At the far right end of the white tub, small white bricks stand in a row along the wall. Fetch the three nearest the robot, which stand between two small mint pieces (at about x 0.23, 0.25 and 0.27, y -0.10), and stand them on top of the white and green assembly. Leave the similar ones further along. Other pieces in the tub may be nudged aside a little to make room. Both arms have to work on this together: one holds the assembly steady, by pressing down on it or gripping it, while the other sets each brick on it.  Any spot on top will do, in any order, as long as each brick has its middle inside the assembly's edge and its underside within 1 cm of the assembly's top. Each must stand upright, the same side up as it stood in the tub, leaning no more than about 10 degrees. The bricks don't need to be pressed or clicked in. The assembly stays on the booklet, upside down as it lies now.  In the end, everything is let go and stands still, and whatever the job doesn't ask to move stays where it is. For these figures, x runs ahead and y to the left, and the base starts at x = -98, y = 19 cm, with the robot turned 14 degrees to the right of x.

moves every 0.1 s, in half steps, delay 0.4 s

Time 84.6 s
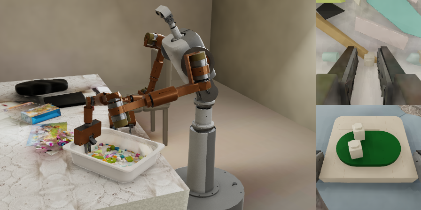C520 R452709702520557420403499475063e490691823 L408709656491599506445500416013e456612582 E500538

hold
hold
hold
hold
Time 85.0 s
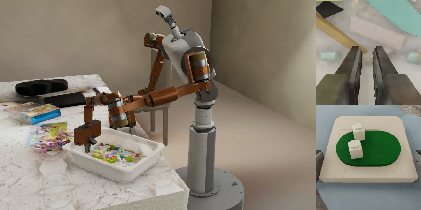C520 R452709702520557420403499475063e490691823 L407709655491599506445500416007e456612582 E500538

hold
hold
L502490500
L502482499
L502476499
L503474497
L505472497
L503480497
L500492498
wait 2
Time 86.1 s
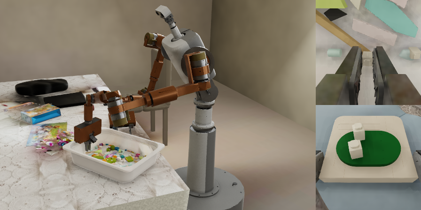C520 R452709702520557420403499475063e490691823 L408705655491599506446500416007e456610581 E500538

hold
L515484522502502500500e497494505
L558442574502512499500e487476520
L608396615502524499500e477456538
L640374618502530500500e472442547
L649378589497532503500e476440550
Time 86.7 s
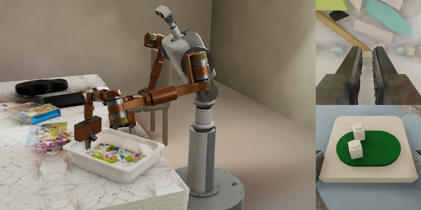C520 R452709702520557420403499475063e490691823 L409703655491599506446500416007e456608581 E500538

L629400554494528507500e481448545
L581440524496520507500e489466528
L529478507499508504500e496486509
L504498501
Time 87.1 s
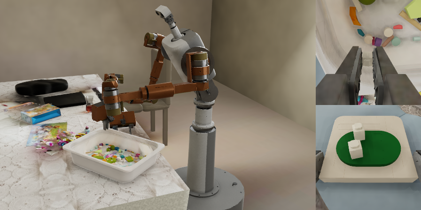C520 R452709702520557420403499475063e490691823 L435681676493599508432501426007e452600587 E500538

hold
hold
hold
L505538515498510500500e495522519
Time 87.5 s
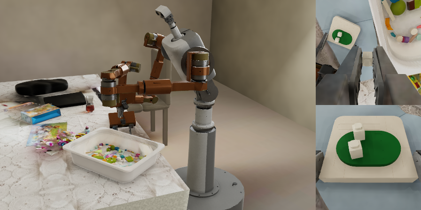C520 R452709702520557420403499475063e490691823 L450670682490599507424497435007e450594593 E500538

L526624547495532503500e495574556
L557682569497548503500e498614584
L564648559498540500500e506596567
L535564525498518500500e505544532
L507510506
hold
